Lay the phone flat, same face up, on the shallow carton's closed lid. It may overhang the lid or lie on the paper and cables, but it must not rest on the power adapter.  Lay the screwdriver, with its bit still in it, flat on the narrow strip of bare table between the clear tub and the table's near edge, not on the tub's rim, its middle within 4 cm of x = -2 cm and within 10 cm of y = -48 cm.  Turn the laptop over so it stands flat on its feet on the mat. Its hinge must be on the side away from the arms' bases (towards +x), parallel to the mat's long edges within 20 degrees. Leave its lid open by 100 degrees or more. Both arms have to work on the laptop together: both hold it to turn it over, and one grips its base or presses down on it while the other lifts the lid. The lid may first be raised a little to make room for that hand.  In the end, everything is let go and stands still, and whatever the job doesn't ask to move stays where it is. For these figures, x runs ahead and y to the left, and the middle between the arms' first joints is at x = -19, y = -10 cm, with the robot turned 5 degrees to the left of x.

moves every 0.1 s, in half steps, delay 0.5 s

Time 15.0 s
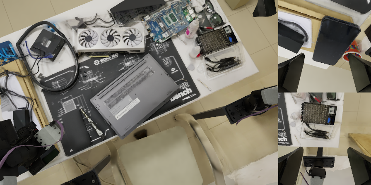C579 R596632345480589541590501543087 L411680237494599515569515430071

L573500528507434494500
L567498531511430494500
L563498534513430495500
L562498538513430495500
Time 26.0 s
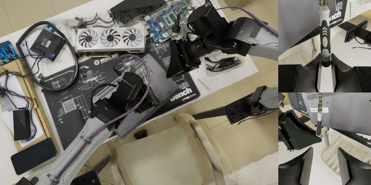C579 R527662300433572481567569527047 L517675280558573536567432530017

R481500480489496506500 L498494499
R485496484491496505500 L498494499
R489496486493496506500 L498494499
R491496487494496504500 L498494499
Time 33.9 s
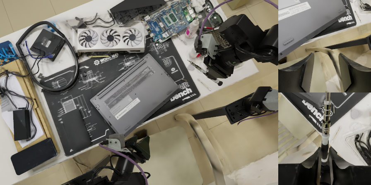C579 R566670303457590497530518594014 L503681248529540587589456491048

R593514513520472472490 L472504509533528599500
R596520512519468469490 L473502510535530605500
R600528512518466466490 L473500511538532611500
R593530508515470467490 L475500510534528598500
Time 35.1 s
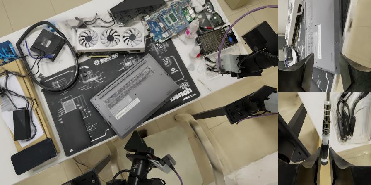C579 R599683307486599502488497599014 L501683249527542587533581451048

R506572529517466488490 L437518484541490521500
R504548529516474490490 L441514485537488515500
R504522529515482492490 L442512486535488514500
R505504527516490494490 L444512487532488513500
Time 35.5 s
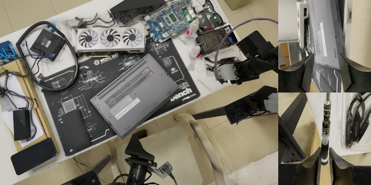C579 R602694306490600500474497596014 L497688245527536590514590460048

R507502519511492494490 L446512488531488510500
R510502511510494494490 L451514492527486508500
R514502509508494493490 L455514497523484507500
R514502504505496494490 L461506499521484503500
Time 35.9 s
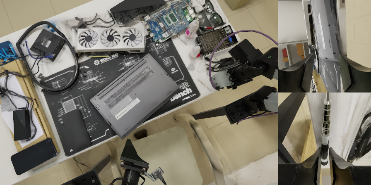C579 R602703308494600501463497593015 L492693241525526593503596472048

R510500502504498495490 L463504498517486501500
R505498503 L467502500514488502500
R504498502 L469504501514488502500
L469504501514488504500
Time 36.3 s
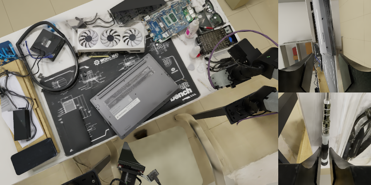C579 R602703310493600504461493592014 L489699239524519595497598481048

L469506501513488506500
L473502501512488503500
L473498501512488503500
L471494500511488505500
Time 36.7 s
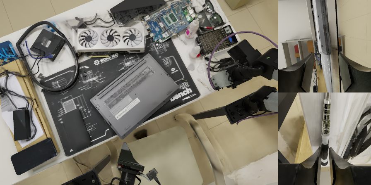C579 R603703310495600506460493591014 L488701239523516596498599484048

L470492499510488507500
L469492501510490507500
L467492500509490509500
L467492500509490509500
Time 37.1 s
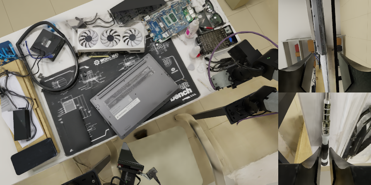C579 R603703310495600506460492591014 L488704239522515596499599485048

L469494501509490509500
L473496501506492510500
L482498500506496507500
L488498501
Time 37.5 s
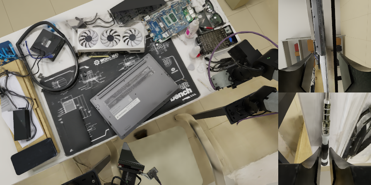C579 R603703310495600506460492591014 L488704239521514597500599486048

L494498499
hold
L504498500
L504498500
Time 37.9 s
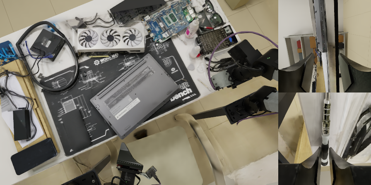C579 R603703310495600506460492591014 L486703239517511598499599489048

L504498500
hold
hold
R501506498495500496490
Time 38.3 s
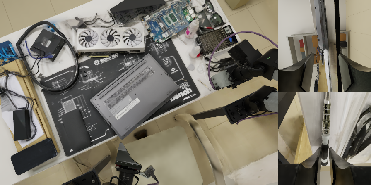C579 R603703310495600506460492591014 L484703239517510598496599490048

R504510497492500494490
R504516495489500490490
R504516495487500490490
R503514499490500493490
R504514497492500494490
R502512496495498496514
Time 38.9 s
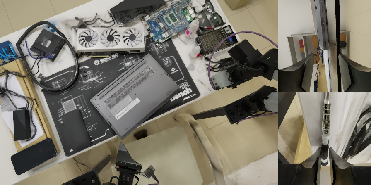C579 R603703310495600506460492591014 L485703239517510598497599490048

R502512496495498496507
R504512497495500497506
R502508501
R498504504
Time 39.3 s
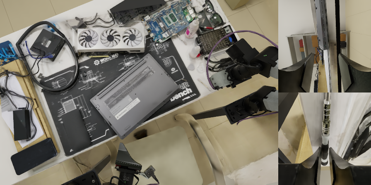C579 R603704310498600503459497591014 L485703239517510598497599490048

R498502504
hold
R500500500500500500507
R500500500500500500507
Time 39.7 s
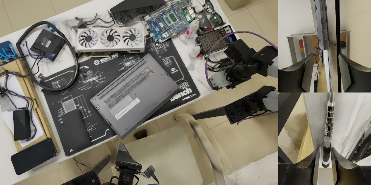C579 R604705309501600499459501591022 L485703239517510598497599490048

R500500500500500500505
hold
hold
hold
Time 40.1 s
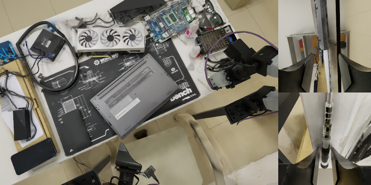C579 R604705310501600500459500591024 L485703239517510598497599490048

R501488498
R502478496
R503454493
R504430491503502499500
R493400486509496500500
R486384478513492500500
R469406468515484501500
R460436463515482501500
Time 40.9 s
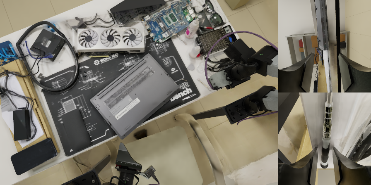C579 R604705309501600500459500591028 L485703239517510598497599490048

R448466465516484503500
R437476475518490509500
R439478489520498514500
R422478497523502522500
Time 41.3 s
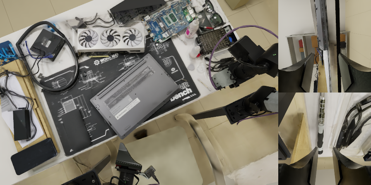C579 R598690309494599509451490587028 L485703239517510598497599490048

R406476498527502532500
R404478497524502533500
R400476497527498541500
R396478495528496544500
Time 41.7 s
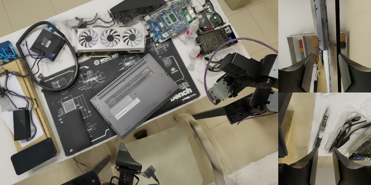C579 R590688302493599513438486577028 L485703239517510598497599490048

R399480490530490549500
R406484489530490549500
R415484489530488549500
R412476490530488554500
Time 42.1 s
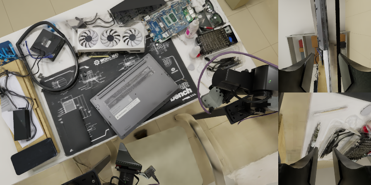C579 R580688300483596521435473571028 L485703239517510598497599490048

R415470489531488557500
R415464489530486558500
R418460486530486558500
R418456486530486558500
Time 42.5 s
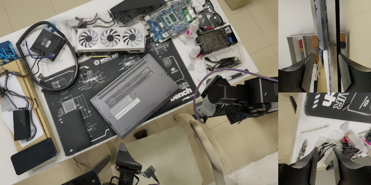C579 R568689297465589530433454558028 L485703239517510598497599490048

R423454486526490557500
R425452485525494554500
R432456486523498550520
R437456484519500549520
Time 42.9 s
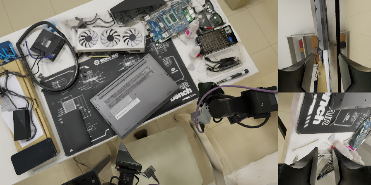C579 R560691294447576536437436543028 L485703239517510598497599490048

R443456484515502547512
R445454485513504548500
R448456484511506547500
R454458485510506544500
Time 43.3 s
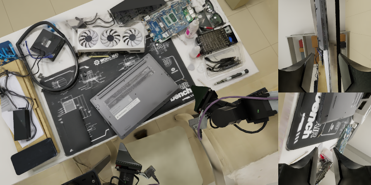C579 R552691291432561540446421528036 L485703239517510598497599490048

R457460484508508544500
R460462486506508545500
R468468489505510542500
R475470493502510538500
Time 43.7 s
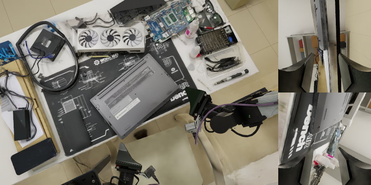C579 R547691290425549544455413520047 L485703239517510598497599490048

R479468492499510535500
R483470494497508534500
R487476494497508530500
R491484496499508526500
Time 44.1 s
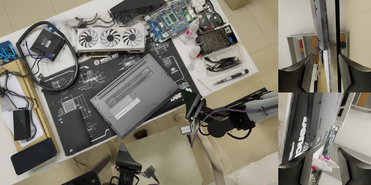C579 R543693288421539548463408514047 L485703239517510598497599490048

R492482494497506525500
R492478494496506522500
R494474495495504520500
R494474495496504518500
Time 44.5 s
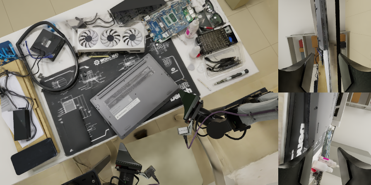C579 R541693288420532550471405513047 L485703239517510598497599490048

R494478493497504516500
R496480494498504514500
R495484496497502512500
R496488498497502507500
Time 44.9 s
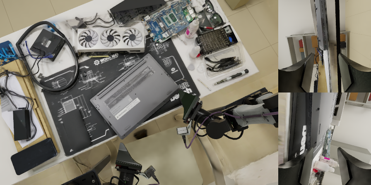C579 R541694288419528552474404512047 L485703239517510598497599490048

R498494499
hold
hold
R496498498
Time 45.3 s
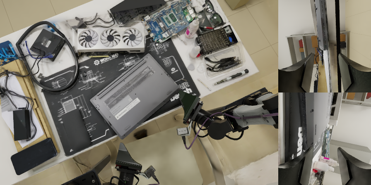C579 R540692287418524552479403513047 L485703239517510598497599490048

hold
R496498498
R496498498
R496498498
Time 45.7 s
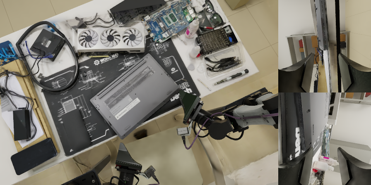C579 R540691288418524553481403514047 L485703239517510598497599490048

R496498498
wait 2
L499502513500492500500
L497504525500484500500
L497504534500480500500
L499504539499476497500
L500504538498478499500
L500504538500480500500
L499504526500486500500
L498506514500492500500
L499506506
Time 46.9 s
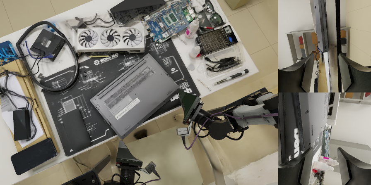C579 R540691287418523553481403514047 L484703243509510599497599490048

L500506504
L501506503499498502460
L501506503499498502460
L501506503500498500469
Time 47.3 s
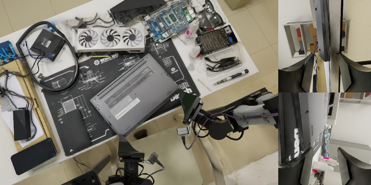C579 R540691287418523553481403514047 L484703248501510599499599490048

L499510502497502501480
L499510502498502499479
L499510502498502499479
L499496502495502496490
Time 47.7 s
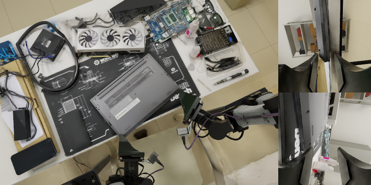C579 R540691287418524552481403514047 L484702248499510600498600490022

L496482503493502492490
L496468505489500486490
L493458506488500483490
L494450508487500481490
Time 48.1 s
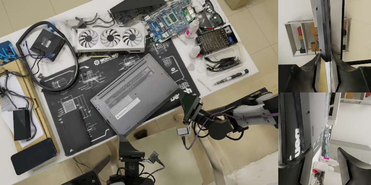C579 R540691287418524552481403514047 L484702248499510600498600490022

L494446508488498479490
L495458506492498483490
L497470505497498488490
L498480504502496492490
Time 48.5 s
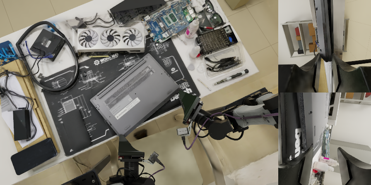C579 R540691287418524552481403514047 L484700248501514599502599486022

L498482504503496493490
L498482504503496493490
L500482504504496491490
L499484502503496493490
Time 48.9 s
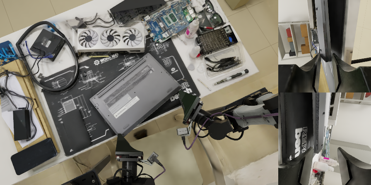C579 R540691287418524552481403514047 L483695249502521598508597479022

L501484503503496493490
L501486503503496493490
L501488503505496494490
L501490503504496495490
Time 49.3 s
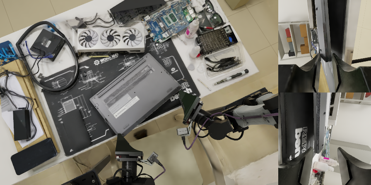C579 R540691287418524552481403514047 L483695249502522598508597478022

L501490503504496495490
L501490503504496495490
L501490503504496495490
L501490503504496495490
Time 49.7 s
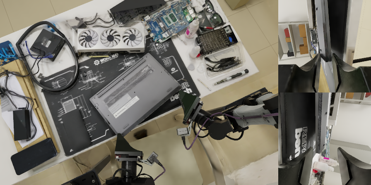C579 R540691287418524552481403514047 L483695249503522597509597478022

L502490501504496495490
L501490503504496495490
L501490503504496495490
L502490501504496495490
L502490501504496495490
R489506510501508503500 L501492503504496495490
R475514521503518504500 L502492501504498495490
R476514518504516502500 L502492501504498495490
R480514528504518502500 L502492501504498495490
R487506532503518504500 L502492501504498495490
R486508533504520502500 L502492501504498495490
R494508526504516502500 L502492501
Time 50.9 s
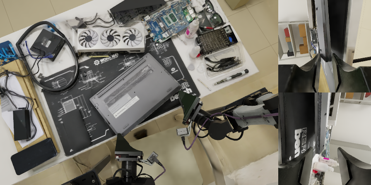C579 R538691287418523553482403515047 L483695249502522597509597478022

R498510523504514500500 L502494501
R501512525504512497500
R499512526504514497500
R497512525504514497500
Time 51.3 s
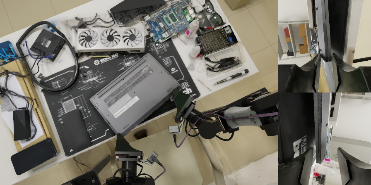C579 R533693290422523558483403516047 L483694249502522598510597478022

R498516523504512495500
R500520524505512494500
R506522520505510494500
R508520515505508494500
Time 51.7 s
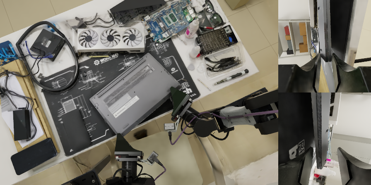C579 R531692292424522561485403517047 L483693249501520598512597480021

R512518512505508494500
R510514511504508495500
R510514511504508495500
R510514511504508495500
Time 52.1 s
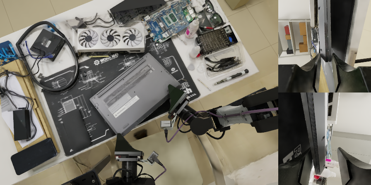C579 R529693294425521563487402518047 L483693249501519598512597481021

R510512511504506495500
R507506508
R505500504
hold
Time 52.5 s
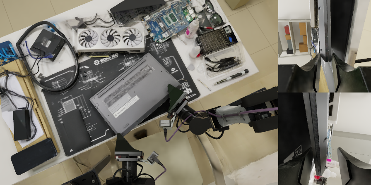C579 R529693294426522563486402517047 L483693249501519598512597481021

hold
hold
hold
R500498500500500500495 L500502500499502502506
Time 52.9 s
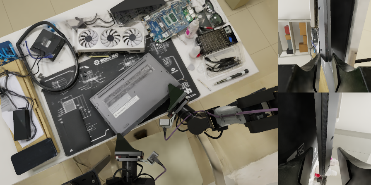C579 R530695295428522566484403516047 L483693249501519598512597481021

R500498500500500500495
R500500500500500500492
R500500500500500500492 L498504499
R500500500500500500492 L498504499
R500500500500500500492 L496504498
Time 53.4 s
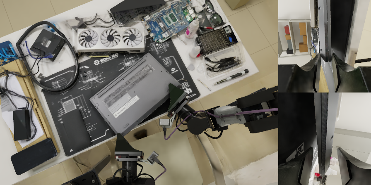C579 R530695295428522566485402516046 L483693249501519598512597481021

R500500500500500500492 L496504498
R500500500500500500492 L496504498
R500500500500500500492 L498504499
R500500500500500500492 L498504499
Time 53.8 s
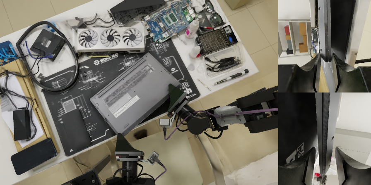C579 R530695295428522566485402516036 L483693249502519598513597481021

R500500500500500500492 L498504499
R500502500501498498492 L498504499
R500502500501498498495 L498504499
R500502500501498498495 L498504499
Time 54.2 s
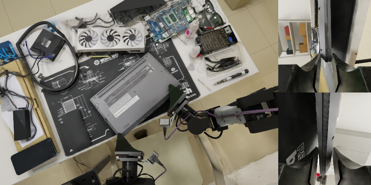C579 R530695295428522566485402516025 L483693249502519598513597481021

R500502500501498498506 L498504499
L498504499
R502502496 L493504501
R502502492500498500500 L490504502
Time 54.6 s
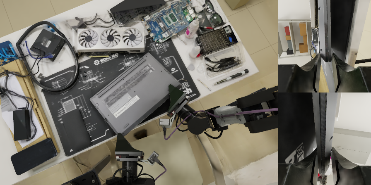C579 R530694295428522566485402516022 L483693249502519598512597481021

R501502487 L481502507498500504500
R502502481497498501500 L473504510
R505502476496498503500 L463502513497498507500
R506500468 L456502519497498507500
R507498461497498505500 L450500523496496509500
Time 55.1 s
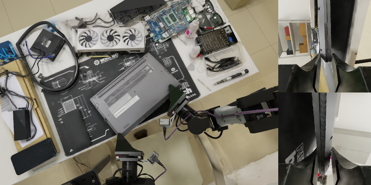C579 R530694295428522566485402516022 L483693249502519598513597480021

R507498457497498505500 L449500525497496507500
R504498458497500507500 L451496525498496508500
R503498457497500507500 L452496526499496506500
R503498457497500505500 L454496527499496506500
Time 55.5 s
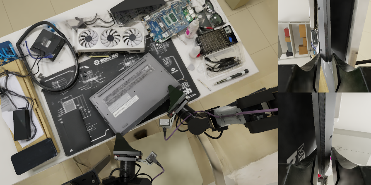C579 R530695294427522565486403517022 L481693250504521598511597479022

R501498456497500507500 L456496528500496504500
R502498454497498507500 L460496530500498504500
R500500453497498507500 L462494529500498504500
R500502453499498506500 L466496530
